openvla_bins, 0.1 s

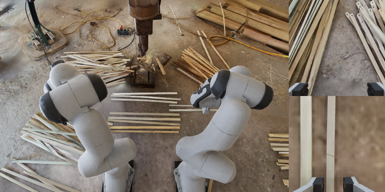R 418 61 1282, 3 54 84, 2 -84 54, 25. L -448 -17 1160, 2 54 84, 3 -84 54, 78. Camera 1140, -2 -54 -84

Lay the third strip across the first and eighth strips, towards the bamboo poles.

120 127 127 128 128 128 80 128 128 128 128 128 128 254
